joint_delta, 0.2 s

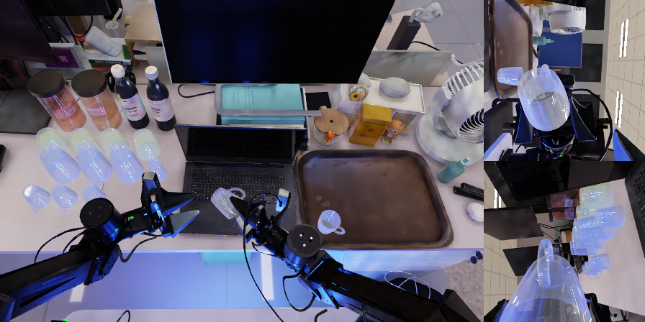R joints 41 76 20 52 -6 93, 275 -32 172, 67 74 -9, -10 -4 -99, 53. L joints -20 81 23 57 50 -88, 273 61 184, 33 -94 -2, 3 -1 100, 87. Camera -4 -29 847, 51 -3 -86, -1 -100 2

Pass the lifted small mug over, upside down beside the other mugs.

R506513498557488482459 L500507501513510501501
